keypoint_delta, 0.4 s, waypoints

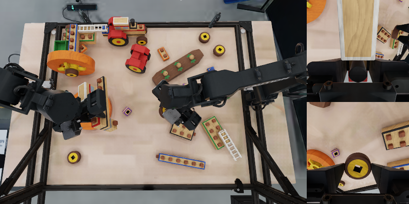R 51 653 100, -41 91 -13, 70 22 -68, 52. L -171 555 63, 51 84 -15, 84 -46 30, 31. Camera 805, 0 98 20, 100 0 0

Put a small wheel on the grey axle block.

R483470497508496467447479519 L500500500474515493526486511
